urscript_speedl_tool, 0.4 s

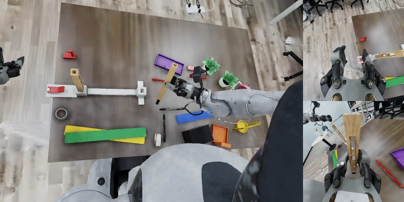R 254 677 273, -91 14 38, 41 43 81, 28. L -300 605 275, 10 56 82, 99 0 -13, 47. Camera 875, 25 94 25, 97 -26 0

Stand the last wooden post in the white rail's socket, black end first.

speedl(in_tool([0.025, -0.044, 0.072, 0.52, 0.04, -0.51]), a=5) # right
rq_move(255) # right
speedl(in_tool([0.000, 0.000, 0.000, 0.00, 0.00, 0.00]), a=5) # left
rq_move(156) # left
